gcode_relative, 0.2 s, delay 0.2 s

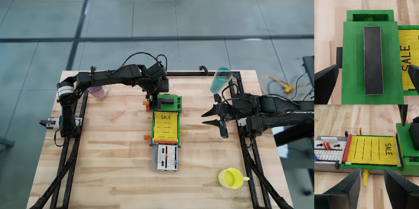R 6 -196 196, -1 85 -53, 100 1 -1, 26. L 139 -10 139, -3 -50 -87, -100 5 0, 80. Camera -262 10 937, 42 0 -91, 0 -100 -1

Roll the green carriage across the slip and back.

T1 G91 G1 X0.0 Y0.0 Z0.0 A0.0 B0.0 C0.0 S25.5
T2 G91 G1 X-0.1 Y-2.5 Z-4.1 A0.0 B0.0 C0.0 S29.5
